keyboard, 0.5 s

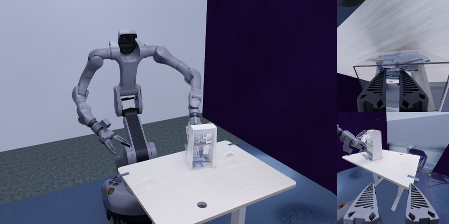R -278 826 1597, 75 47 -46, -53 0 -85, 119. L 165 847 1565, 0 69 -72, 100 5 4, 48. Base. Camera 893, 0 34 94, 100 0 0

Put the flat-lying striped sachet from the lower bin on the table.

L> a1 f5 w1 e1 l1 z2
